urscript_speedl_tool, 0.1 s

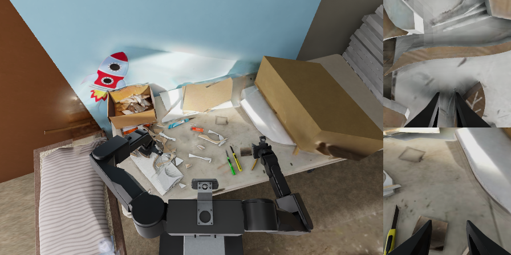R 355 1247 554, -17 58 80, 98 0 20, 41. L -290 1329 546, -2 100 0, -50 -1 -86, 18. Camera 1355, -2 88 48, 100 2 0

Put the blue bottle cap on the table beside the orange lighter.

speedl(in_tool([0.000, 0.000, 0.000, 0.00, 0.00, 0.00]), a=5) # right
rq_move(148) # right
speedl(in_tool([0.005, -0.015, -0.060, 0.00, 0.00, 0.00]), a=5) # left
rq_move(209) # left
